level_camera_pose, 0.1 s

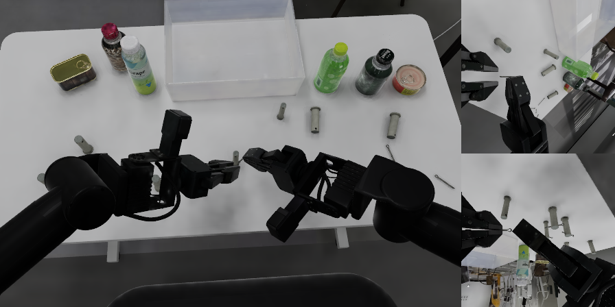R 46 724 286, -73 49 48, -35 -87 35, 2. L 0 730 259, 77 55 31, 61 -50 -62, 16. Camera 846, 0 93 38, 100 0 0
R511681322427549548465413535002 L500682315577555531561450438016

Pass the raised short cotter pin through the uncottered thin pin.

R511681322427549548465413535000 L502682316577555531561450438016
